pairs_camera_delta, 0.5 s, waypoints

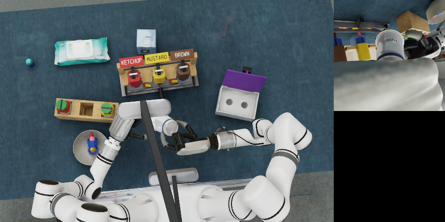R 14 57 1393, -66 -53 53, -74 58 -34, 55, tips -20 89 127, -33 140 146, -32 81 87, -42 81 67, -56 83 54. L -55 39 1435, 97 -1 26, 7 -95 -31, 88, tips -1 76 138, 9 156 145, 18 80 84, 35 78 77, 50 82 63. Camera 1569, 0 -19 -98

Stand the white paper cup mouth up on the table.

R: position x=+0 y=+0 z=+0 rotation rx=+0.1 ry=-0.1 rz=+0.0 grip=-18 thumb thumb_x=+0 thumb_y=+0 thumb_z=+0 index index_x=+0 index_y=+0 index_z=+0 | L: position x=+21 y=-2 z=+6 rotation rx=+0.8 ry=+0.1 rz=+0.3 grip=+6 thumb thumb_x=+0 thumb_y=+0 thumb_z=+0 index index_x=+0 index_y=+0 index_z=+0
